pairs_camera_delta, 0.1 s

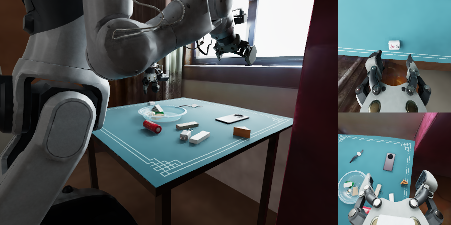R 247 -191 700, 55 41 73, 73 19 -66, 121. L -115 -125 1175, 1 97 25, -71 18 -68, 63. Camera 259, 0 -97 -25

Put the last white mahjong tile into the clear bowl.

L: position x=+0 y=+7 z=+2 rotation rx=+0.1 ry=+0.3 rz=+0.5 grip=-1
